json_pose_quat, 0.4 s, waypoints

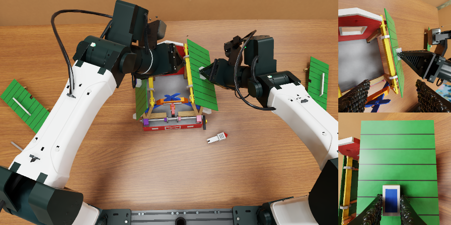R 415 -83 187, 47 62 -63, 5 -73 -68, 20. L 389 21 276, 33 -60 -73, -17 -80 58, 59. Camera 67 33 789, 35 0 -94, -2 -100 0
{"right": {"position": [0.415, -0.083, 0.187], "rotation": [0.363, -0.899, 0.068, -0.235], "gripper": 0.020}, "left": {"position": [0.389, 0.021, 0.276], "rotation": [0.316, 0.930, -0.026, 0.187], "gripper": 0.059}}

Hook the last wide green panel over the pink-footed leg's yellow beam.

{"right": {"position": [0.404, -0.081, 0.172], "rotation": [0.453, -0.862, 0.104, -0.202], "gripper": 0.007}, "left": {"position": [0.388, 0.021, 0.276], "rotation": [0.317, 0.930, -0.025, 0.187], "gripper": 0.060}}
